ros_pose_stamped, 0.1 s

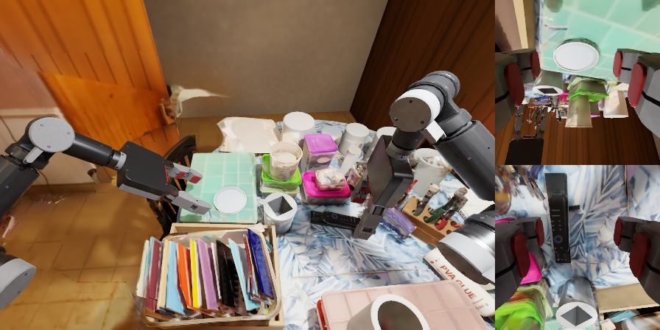R 458 -340 121, 1 -1 -100, -96 26 -1, 106. L 549 141 132, 21 -62 -76, 96 29 3, 106. Base. Camera 77 -4 739, 70 -1 -71, -1 -100 -1
right_pose: {position: {x: 0.4583, y: -0.3400, z: 0.1206}, orientation: {x: -0.607, y: 0.795, z: -0.005, w: 0.002}}
right_gripper: {position: 0.1060}
left_pose: {position: {x: 0.5491, y: 0.1411, z: 0.1321}, orientation: {x: 0.564, y: 0.748, z: -0.199, w: 0.288}}
left_gripper: {position: 0.1060}
base: {forward: 0.0000, left: 0.0000, turn_left: 0.000}

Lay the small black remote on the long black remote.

finished: true
